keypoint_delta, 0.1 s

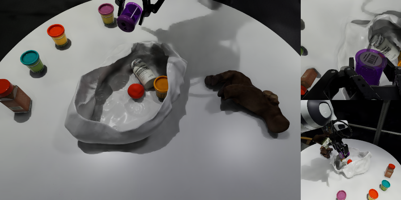R -46 391 431, -27 94 -22, 93 20 -31, 47. Camera 563, 0 89 46, 100 0 0

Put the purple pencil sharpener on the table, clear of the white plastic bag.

R509495557539510501463493519
